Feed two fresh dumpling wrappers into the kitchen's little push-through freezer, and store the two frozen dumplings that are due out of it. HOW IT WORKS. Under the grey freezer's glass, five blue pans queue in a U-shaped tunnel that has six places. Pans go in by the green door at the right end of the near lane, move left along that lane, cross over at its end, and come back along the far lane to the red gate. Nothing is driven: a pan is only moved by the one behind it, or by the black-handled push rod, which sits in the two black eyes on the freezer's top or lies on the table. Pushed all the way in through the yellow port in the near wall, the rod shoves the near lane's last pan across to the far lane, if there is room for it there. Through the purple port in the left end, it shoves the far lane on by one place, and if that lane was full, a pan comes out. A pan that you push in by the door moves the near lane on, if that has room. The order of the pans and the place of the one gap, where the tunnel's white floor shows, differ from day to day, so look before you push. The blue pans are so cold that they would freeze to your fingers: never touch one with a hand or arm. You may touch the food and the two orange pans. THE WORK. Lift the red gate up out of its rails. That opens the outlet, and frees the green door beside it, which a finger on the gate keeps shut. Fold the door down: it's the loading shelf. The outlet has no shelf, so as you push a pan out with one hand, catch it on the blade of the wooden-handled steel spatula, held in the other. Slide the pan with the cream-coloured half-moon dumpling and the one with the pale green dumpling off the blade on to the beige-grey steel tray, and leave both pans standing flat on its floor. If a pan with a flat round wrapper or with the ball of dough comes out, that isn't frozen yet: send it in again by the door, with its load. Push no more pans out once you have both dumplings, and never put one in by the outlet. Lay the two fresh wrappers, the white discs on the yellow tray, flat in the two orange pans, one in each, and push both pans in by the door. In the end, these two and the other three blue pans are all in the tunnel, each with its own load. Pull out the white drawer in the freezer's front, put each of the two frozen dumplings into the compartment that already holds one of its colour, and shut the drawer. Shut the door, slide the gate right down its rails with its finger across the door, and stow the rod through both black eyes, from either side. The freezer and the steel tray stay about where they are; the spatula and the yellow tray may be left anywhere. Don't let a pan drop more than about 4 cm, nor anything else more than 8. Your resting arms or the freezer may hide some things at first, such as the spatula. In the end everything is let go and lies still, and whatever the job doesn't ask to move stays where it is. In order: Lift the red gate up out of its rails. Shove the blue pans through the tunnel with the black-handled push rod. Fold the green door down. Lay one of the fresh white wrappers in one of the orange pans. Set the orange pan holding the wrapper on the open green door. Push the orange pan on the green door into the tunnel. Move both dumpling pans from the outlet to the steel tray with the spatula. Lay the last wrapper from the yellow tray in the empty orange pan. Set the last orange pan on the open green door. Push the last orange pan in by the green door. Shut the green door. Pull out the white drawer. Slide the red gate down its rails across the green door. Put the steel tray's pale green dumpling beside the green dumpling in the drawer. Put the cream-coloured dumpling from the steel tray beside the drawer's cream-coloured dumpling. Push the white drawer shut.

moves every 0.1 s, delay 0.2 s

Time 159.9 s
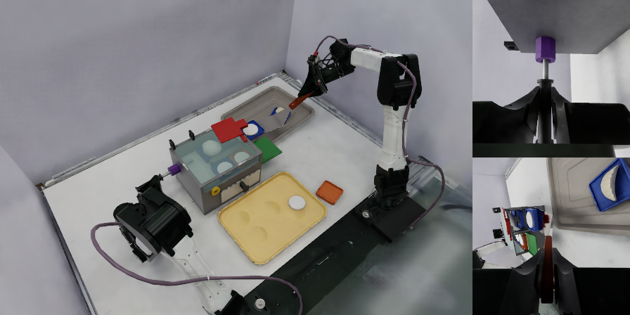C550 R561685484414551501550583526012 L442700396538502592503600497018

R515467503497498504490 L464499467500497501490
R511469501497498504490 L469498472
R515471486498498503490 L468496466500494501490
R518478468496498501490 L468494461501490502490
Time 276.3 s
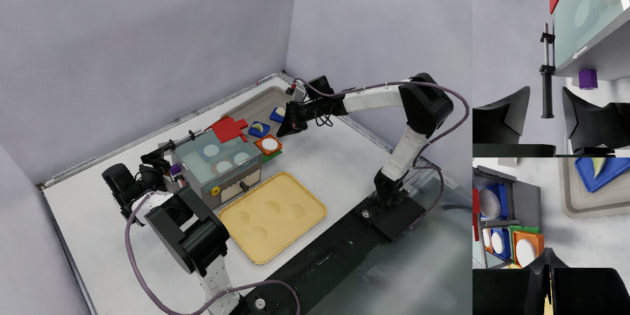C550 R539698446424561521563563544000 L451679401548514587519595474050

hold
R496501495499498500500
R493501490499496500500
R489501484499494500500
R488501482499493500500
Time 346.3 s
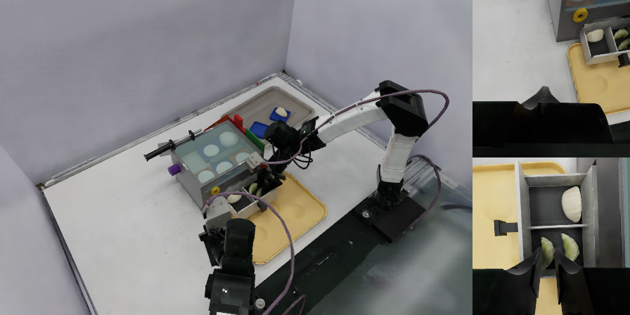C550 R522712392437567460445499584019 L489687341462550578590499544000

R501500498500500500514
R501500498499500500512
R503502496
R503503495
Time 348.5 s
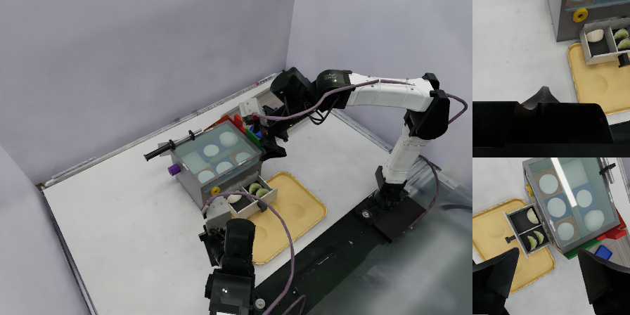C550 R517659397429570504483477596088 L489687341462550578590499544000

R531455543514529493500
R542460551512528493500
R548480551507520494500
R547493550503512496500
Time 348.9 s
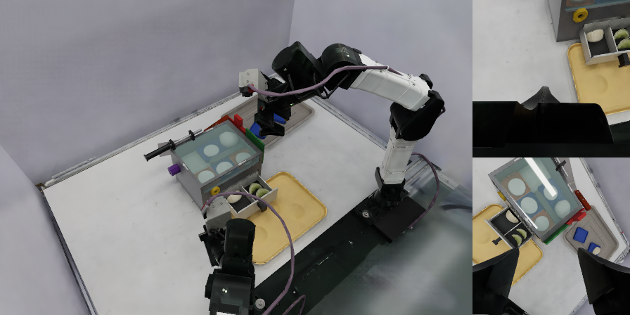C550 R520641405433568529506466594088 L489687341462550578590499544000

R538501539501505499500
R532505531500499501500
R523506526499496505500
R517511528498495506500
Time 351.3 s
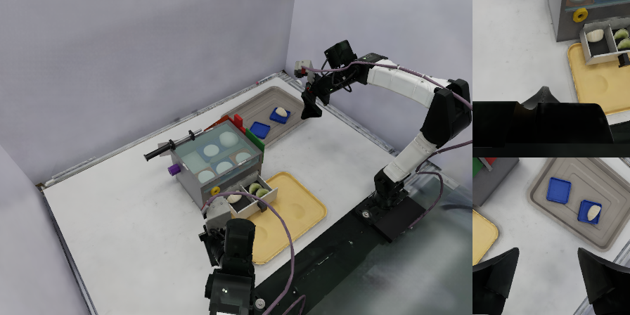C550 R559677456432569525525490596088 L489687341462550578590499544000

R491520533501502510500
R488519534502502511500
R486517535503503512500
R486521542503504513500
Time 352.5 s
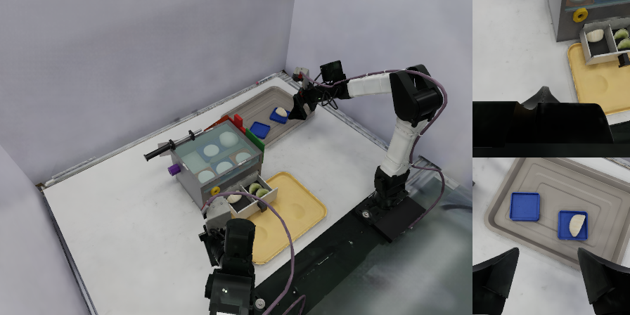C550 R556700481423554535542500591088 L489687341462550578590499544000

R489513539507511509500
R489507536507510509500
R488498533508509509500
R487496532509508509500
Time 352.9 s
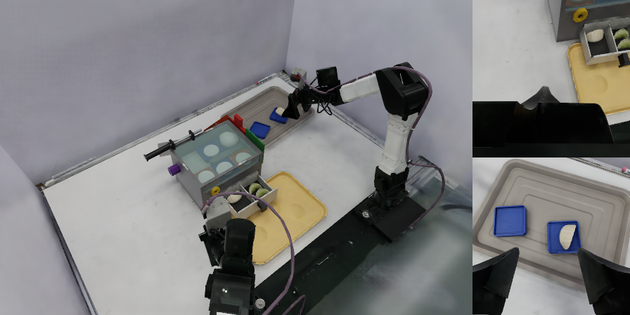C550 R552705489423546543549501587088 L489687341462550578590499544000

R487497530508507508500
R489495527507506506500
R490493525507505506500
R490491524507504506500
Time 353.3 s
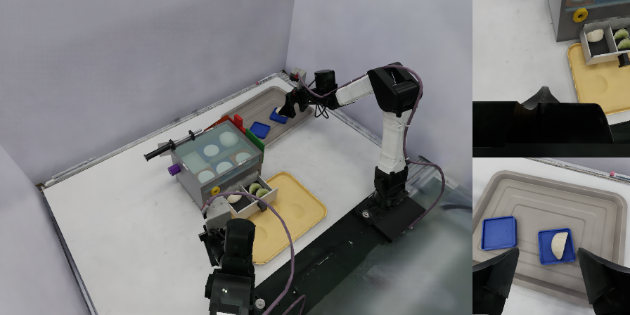C550 R550707495423541549555502584088 L489687341462550578590499544000

R490490525508504506500
R492491519507502504500
R493492514506500502500
R494490512506500502500
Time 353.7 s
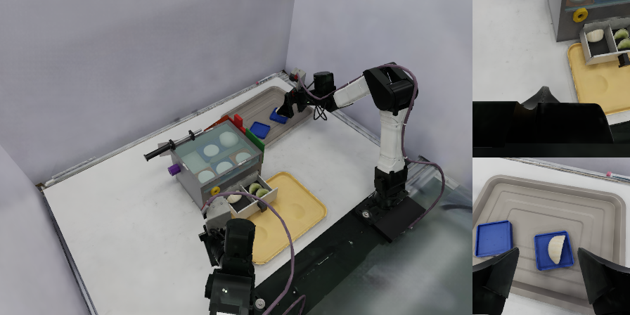C550 R549709497423538552557503582088 L489687341462550578590499544000

R494490512506500502500
R494490512506500502500
R494490512506500501500
R494490512506500501500
R494491511506500501500
R495492511505500501500
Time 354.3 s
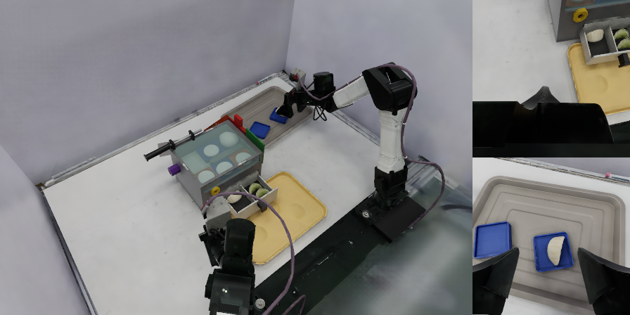C550 R549709497423538552557503582088 L489687341462550578590499544000

R495493510505500501500
R495493510505500501500
R495493510505500501500
R495494510504500501500
R495494510504500501500
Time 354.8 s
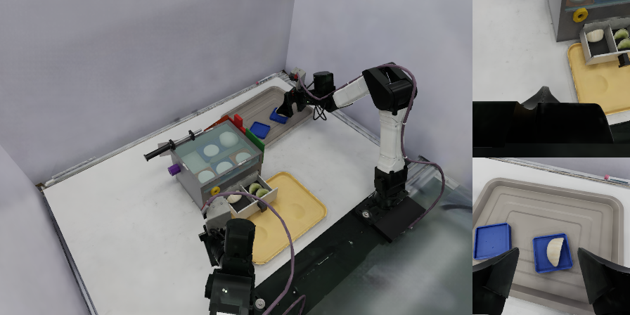C550 R549708498423537552557503582088 L489687341462550578590499544000

R495494509504500501500
R495494509504500501500
R495494509504500501500
R495494509504500501500
R495494509504500501500
R496495508504500501500
R497497506
R498499503
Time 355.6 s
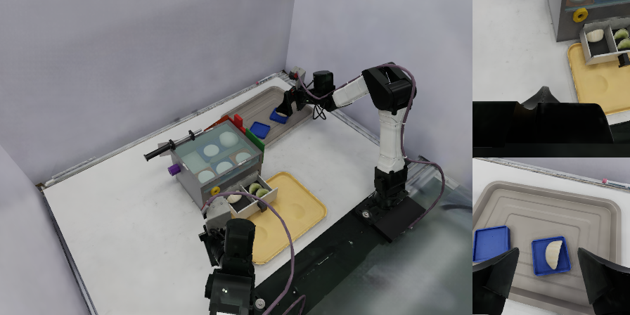C550 R548707499423535553557502582088 L489687341462550578590499544000

hold
hold
hold
hold
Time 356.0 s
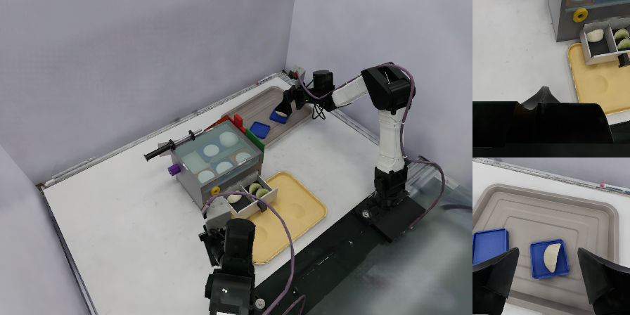C550 R548707500423534553557501582088 L489687341462550578590499544000

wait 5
R498506502
R495512504502499500500
R496519502
R498522500
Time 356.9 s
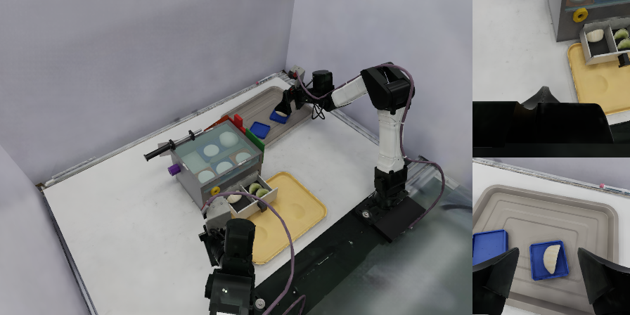C550 R547707501423534554557500582088 L489687341462550578590499544000

R501518498500500500500
R503515497
R503514496
R504515494
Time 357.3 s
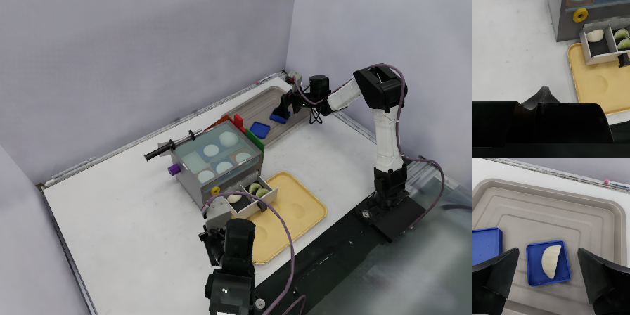C550 R546713502422533554557500582088 L489687341462550578590499544000

R504517493
R505518493
R505519493
R505515492497500498500
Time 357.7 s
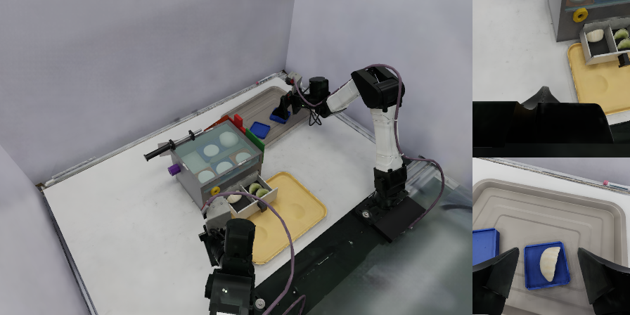C550 R546714503422531554557499582088 L489687341462550578590499544000

R505511492496500498500
R505508492497500498500
R505508492497500498500
R505508492497500498500
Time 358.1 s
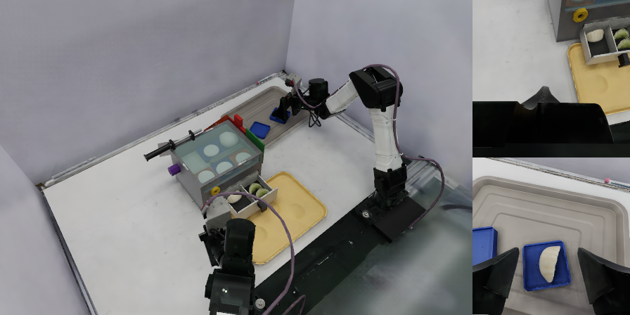C550 R546716503422532554557498582088 L489687341462550578590499544000

R505508492497500499500
R505508492497500499500
R505508492497500499500
R505507493497500499500
R504506493497500499500
R504504495
R503502496
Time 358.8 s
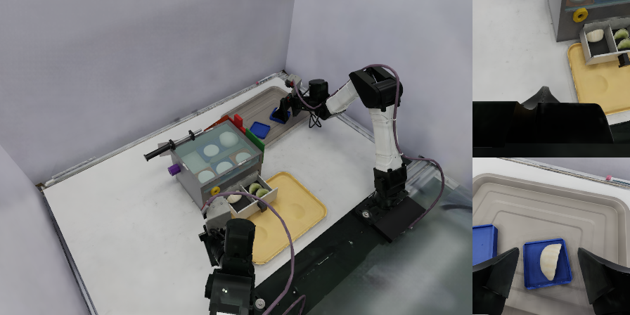C550 R546717502422532554557499582088 L489687341462550578590499544000

R503503496
R503503496
R503502496
R503502496
R503503496
R503502496
R503502496
R503502496
R503502496
R503503496
R503503496
R503502497
R502501498
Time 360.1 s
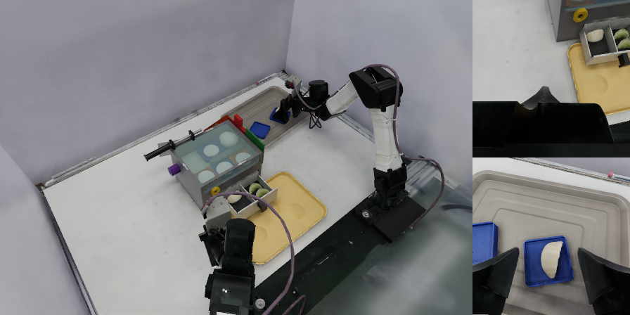C550 R546718501422533553557499582088 L489687341462550578590499544000

R502500499
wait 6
R500500498
R500499498
R499498499
R499497500
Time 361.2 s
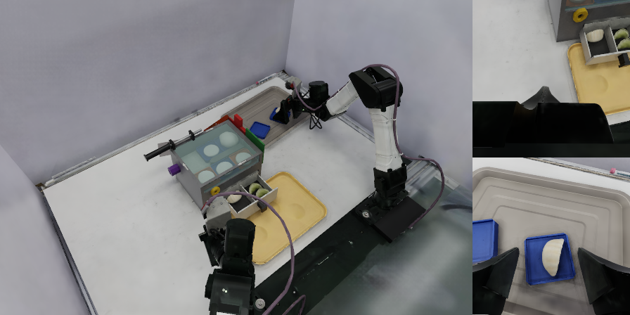C550 R547719500423534553557500582088 L489687341462550578590499544000

R499497500
R499496500
R499496500
R499496500
R499496501
R499496500
R499496500
R499496500
R499496501
R499496501
R499496501
R499496501
R499496500
R499496500
R499494500
R499492500
R499493500
R498493501
R499495501
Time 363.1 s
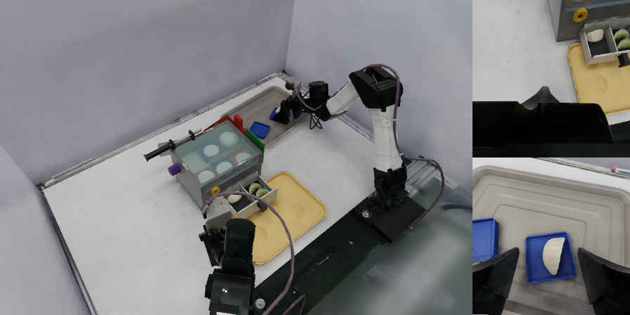C550 R547719500423535553557500583088 L489687341462550578590499544000

R499496501
R499496501
R498495501
R499495501
R499495501
R499495501
R499495501
R499495501
R499495501
R499495501
R499495501501500500494
R499496501501500500494
R499496501501500500488
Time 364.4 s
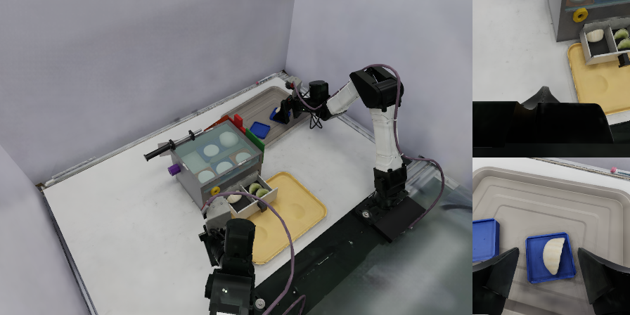C550 R547718500423535553556500583088 L489687341462550578590499544000

R500497502501500500488
R500498502501500500488
R500497502501500500488
R499497502501500500488
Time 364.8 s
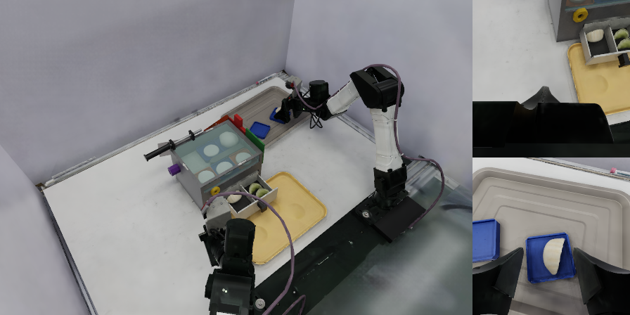C550 R547718500423535553556500583073 L489687341462550578590499544000

R499497502501500500488
R499497502501500501488
R499497502501500501488
R499497502501500501488
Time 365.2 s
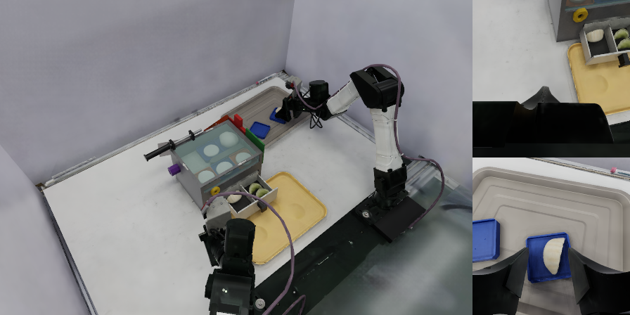C550 R547718500423535553556501583057 L489687341462550578590499544000

R499497502501500500488
R499497502501500500488
R499497502501500500488
R499497502501500501488
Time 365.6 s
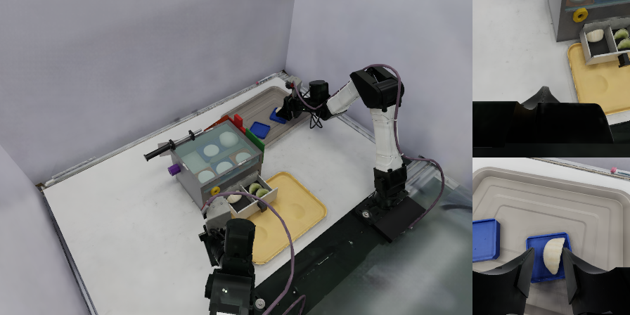C550 R547718500423535553556501583040 L489687341462550578590499544000

R499497502501500501488
R499497502501500501488
R499497502501500500488
R499497502501500500488
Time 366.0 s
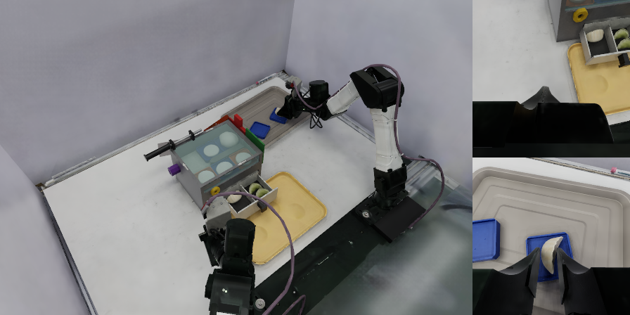C550 R547718500423535553556501583024 L489687341462550578590499544000

R499497502501500500494
R499497502501500501494
R499497502501500501494
R499497502501500501504
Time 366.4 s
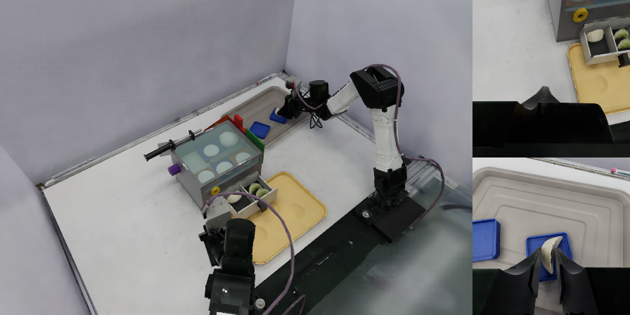C550 R547718500423535553556501583021 L489687341462550578590499544000

R499497501
R499497502
R499497501
R499497502
R499497501
R499497502
R499497501
R499497501
R499497501
R499497501
R499497502
R499489502
R499481502
R498468501
R498458500501499500500
R496466485500494497500
R496479471499489495500
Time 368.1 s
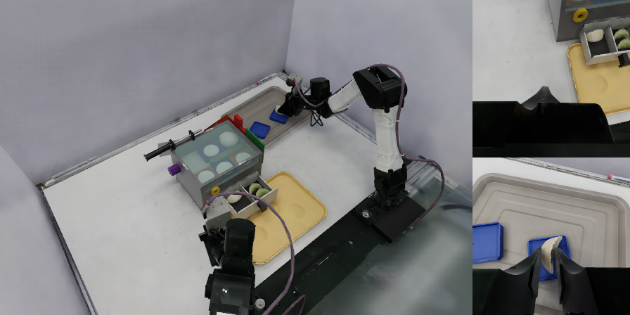C550 R547713500422534553556500583021 L489687341462550578590499544000

R496496464497487494500
R496511454496484492500
R497521446494482490500
R498523447495483490500
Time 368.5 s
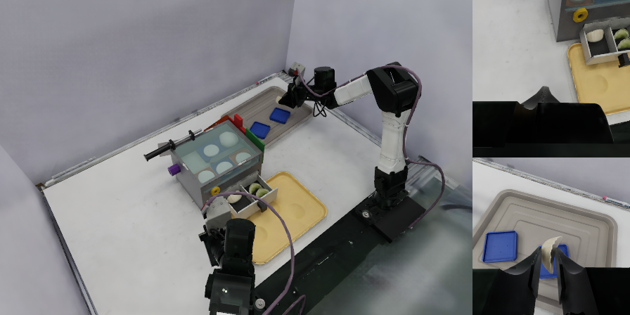C550 R546700495419532549550496586021 L489687341462550578590499544000

R497518446496482491500
R497514446497481491500
R498515449497482492500
R499516447497481491500
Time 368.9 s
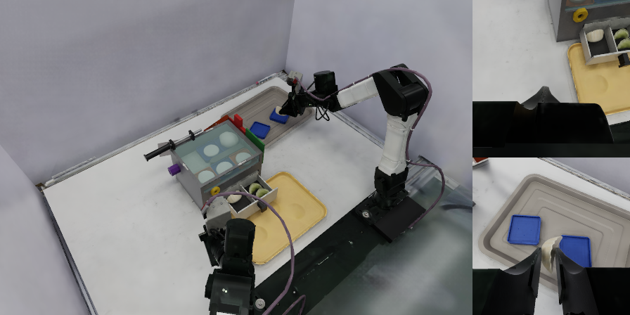C550 R545702482415538535536495593021 L489687341462550578590499544000

R499518444497481491500
R500519447496482491500
R500517445496481491500
R501516444496481491500
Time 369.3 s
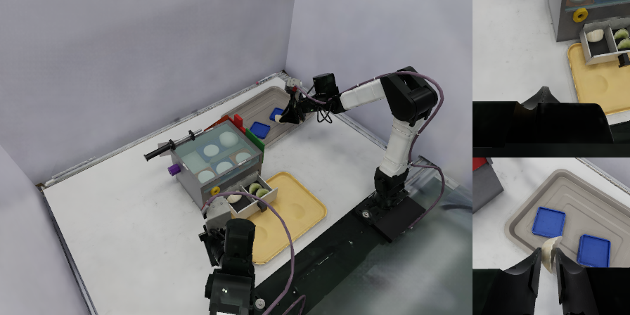C550 R544702469412543522520492598021 L489687341462550578590499544000

R502517446495482491500
R502516443495481490500
R502515443495481490500
R504516446495482490500
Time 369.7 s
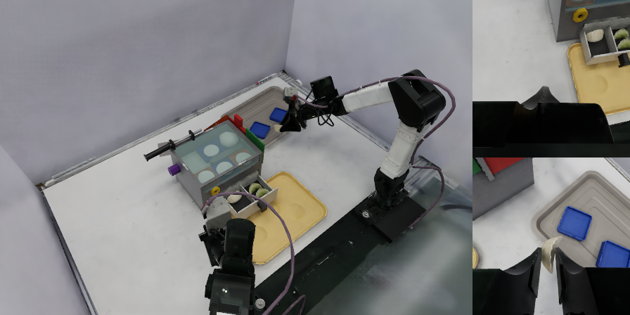C550 R543702456412547508504491599021 L489687341462550578590499544000

R504513444496482490500
R504511443497481489500
R504511451497484490500
R505512450497484488500
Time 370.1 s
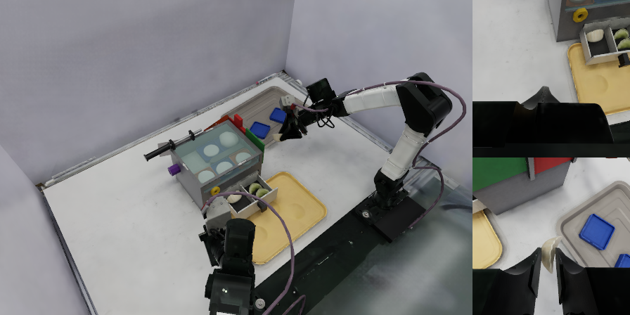C550 R541701443415552494487489599021 L489687341462550578590499544000

R507513451497484487500
R507513456497486487500
R506509457498486488500
R505506462499487489500
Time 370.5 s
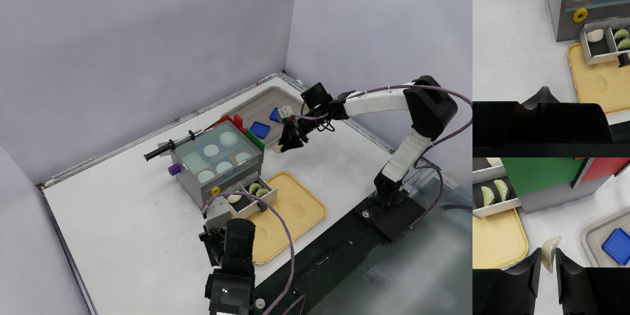C550 R541701428420557480470491595021 L489687341462550578590499544000

R503504464500487490500
R503504474500490492500
R504505479500492493500
R505505483500494493500
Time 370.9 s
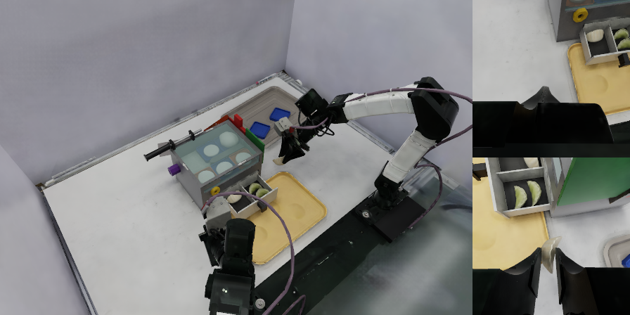C550 R541701416428562469456494590021 L489687341462550578590499544000

R504504482500494493500
R503503484500494494500
R503503487500495494500
R503504492500497495500
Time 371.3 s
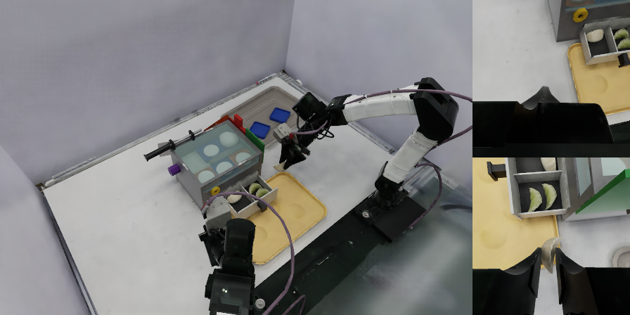C550 R541701411432564465450495587021 L489687341462550578590499544000

R503505492499497494500
R503505492499497494500
R503505490498497494500
R503506492498497494500
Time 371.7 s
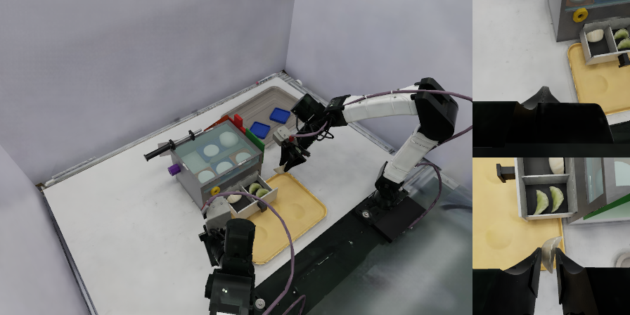C550 R541701408434565463448496585021 L489687341462550578590499544000

R503507494498498495500
R502506497497499496500
R502506498498500497500
R502506497498500497500
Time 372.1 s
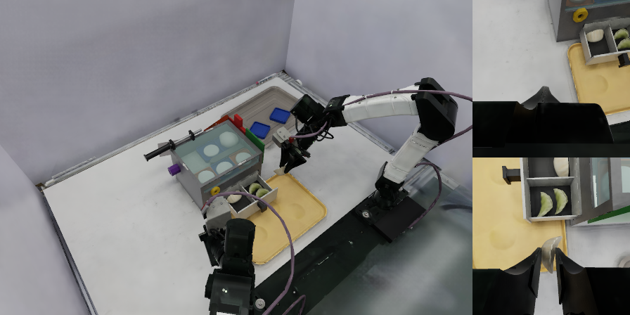C550 R541701407435566461446497584021 L489687341462550578590499544000

R502506497498499496500
R502506498498499497500
R502506497498499497500
R502506497498499497500
R502506497498499496500
R502506497498500496500
R502506497498500496500
R502506497498499497500
R502506498498499497500
R502506497498499497500
R502506497498499496500
R495506496498500497500
R487506495499501497500
R475505487499501497500
R466505480499502497500
R471506485499503497500
R470507485499504497500
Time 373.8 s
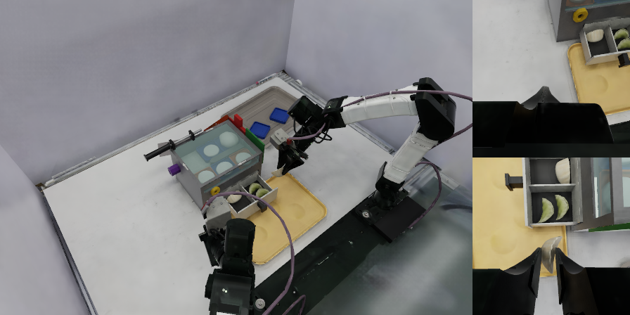C550 R537700404436565460445496583021 L489687341462550578590499544000

R468507485499505497500
R468507487499505497500
R465507481499504497500
R463507481499504497500
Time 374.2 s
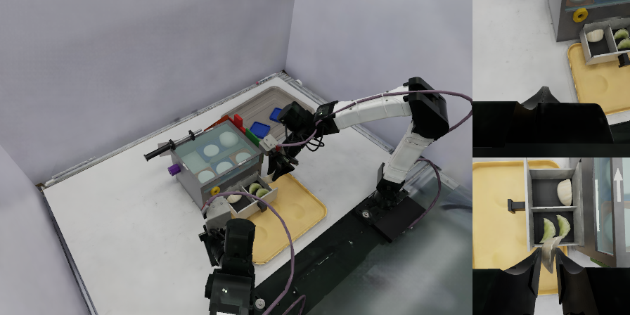C550 R529700397436565460444496583021 L489687341462550578590499544000

R466506485499504497500
R467507484499504497500
R471508486499505497500
R472509486500504497500
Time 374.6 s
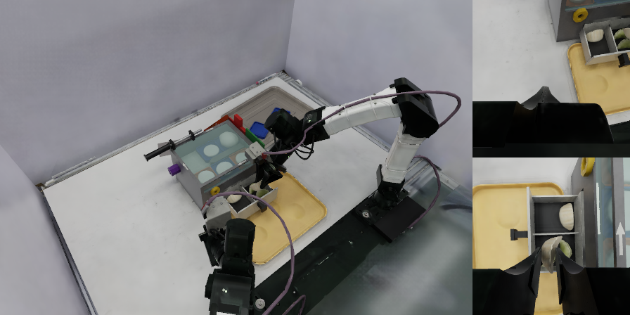C550 R520700390436565459444497583021 L489687341462550578590499544000

R477509489500504497500
R480510492500504497500
R483510495500504497500
R483510495500503497500
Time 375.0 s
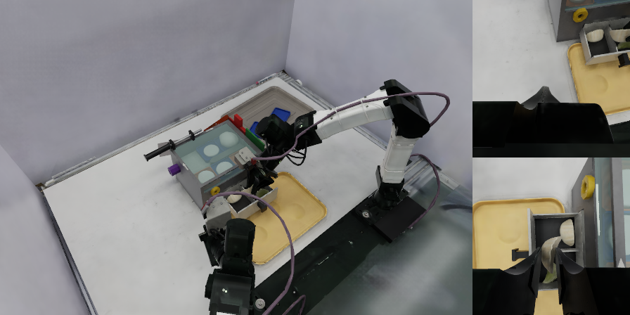C550 R513700385436565459445497583021 L489687341462550578590499544000

R485510494500502497500
R486510495500502497500
R488511495500502496500
R489512494500502496500
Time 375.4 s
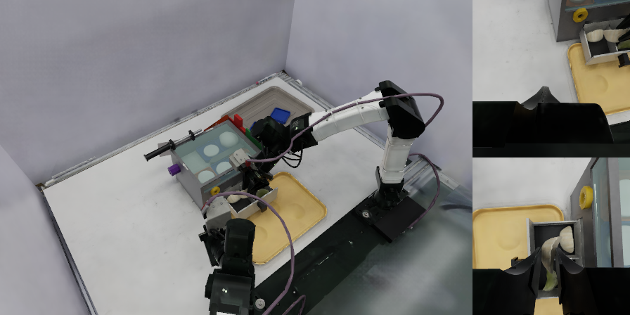C550 R510700383435565460445498584021 L489687341462550578590499544000

R494513496500501496500
R499513497500500496500
R499512499500500496500
R499512500500500496500
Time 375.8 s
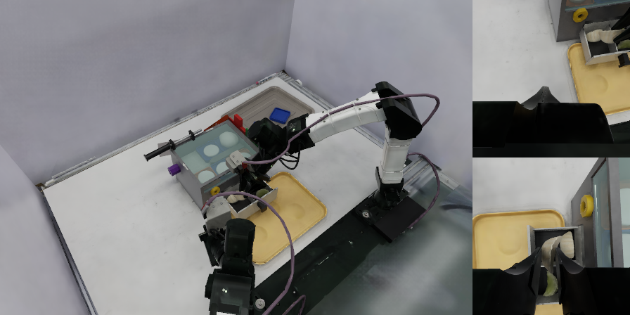C550 R508699381435565459445498584021 L489687341462550578590499544000

R499512500500500496500
R499512500500500496500
R499512500500500496500
R499512500500500496500
R500511500500500496500
R501509500
R502504500
